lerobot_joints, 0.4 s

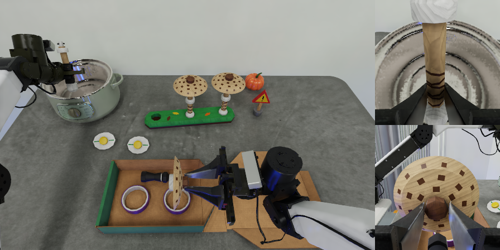R joints 19 94 35 60 -71 -1, 273 -39 183, 0 100 -1, 100 0 -2, 26. L joints 6 141 142 -38 1 0, 661 364 169, 77 5 -64, 8 -100 2, 18. Camera 73 -34 605, 65 0 -76, 0 -100 0
{"right_j1.pos": 18.9, "right_j2.pos": 94.4, "right_j3.pos": 34.9, "right_j4.pos": 59.7, "right_j5.pos": -71.5, "right_j6.pos": -1.0, "right_grip.pos": 30, "left_j1.pos": 5.6, "left_j2.pos": 141.0, "left_j3.pos": 141.5, "left_j4.pos": -38.3, "left_j5.pos": 1.2, "left_j6.pos": 0.3, "left_grip.pos": 20}

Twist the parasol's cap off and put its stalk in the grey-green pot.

{"right_j1.pos": 18.9, "right_j2.pos": 94.4, "right_j3.pos": 34.8, "right_j4.pos": 59.8, "right_j5.pos": -71.5, "right_j6.pos": -1.0, "right_grip.pos": 0, "left_j1.pos": 6.0, "left_j2.pos": 152.8, "left_j3.pos": 159.2, "left_j4.pos": -50.5, "left_j5.pos": -1.6, "left_j6.pos": 0.1, "left_grip.pos": 54}
